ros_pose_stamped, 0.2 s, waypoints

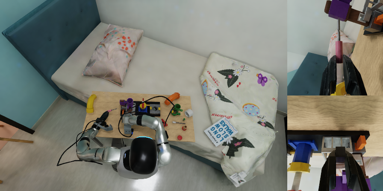R 301 93 170, 48 2 -88, -4 100 0, 14. L 303 249 200, 90 -44 5, -6 -24 -97, 11. Camera -105 -14 1226, 48 1 -87, 6 -100 2
right_pose: {position: {x: 0.3011, y: 0.0932, z: 0.1703}, orientation: {x: -0.020, y: 0.968, z: 0.003, w: 0.249}}
right_gripper: {position: 0.0135}
left_pose: {position: {x: 0.3033, y: 0.2494, z: 0.1999}, orientation: {x: -0.432, y: 0.536, z: -0.656, w: 0.307}}
left_gripper: {position: 0.0110}

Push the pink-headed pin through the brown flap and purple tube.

right_pose: {position: {x: 0.3345, y: 0.0924, z: 0.1720}, orientation: {x: -0.017, y: 0.966, z: -0.001, w: 0.260}}
right_gripper: {position: 0.0000}
left_pose: {position: {x: 0.3174, y: 0.2297, z: 0.2081}, orientation: {x: -0.292, y: 0.637, z: -0.644, w: 0.309}}
left_gripper: {position: 0.0000}
